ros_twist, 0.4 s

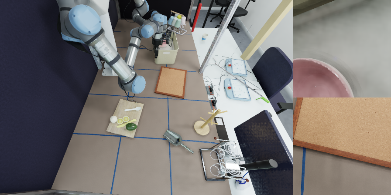R 453 -147 315, 0 -1 -100, 5 -100 1, 74. L 523 252 176, 5 25 -97, -21 -94 -26, 24. Camera 425 -1094 1037, -3 56 -83, 100 6 0

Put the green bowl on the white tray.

right_twist: {linear: {x: 0.000, y: 0.000, z: 0.000}, angular: {x: 0.00, y: 0.00, z: 0.00}}
right_gripper: {position: 0.074}
left_twist: {linear: {x: -0.001, y: -0.002, z: 0.054}, angular: {x: 0.00, y: 0.00, z: 0.00}}
left_gripper: {position: 0.035}
